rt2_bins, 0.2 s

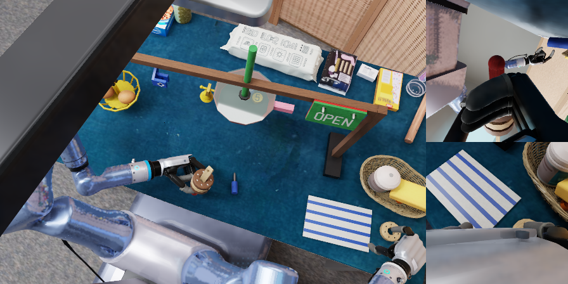R 274 -557 65, 36 46 -81, 78 -62 -1, 72, tips -23 61 137, -29 151 136, -29 83 76, -47 87 73, -63 88 64. L 212 -8 100, -42 -90 7, 87 -42 -26, 19, tips 32 88 132, 37 127 130, 36 85 76, 53 87 71, 70 91 66. Camera 21 -129 1083, 32 13 -94, 36 -93 0

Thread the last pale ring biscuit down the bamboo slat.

0 132 120 126 127 128 121 48 128 128 128 128 128 128 128 128 128 128 128 128 128 128 128 128 128 128 128 128 128 254 128 128 128 128 128 128 128 128 128 128 128 128 128 128 128
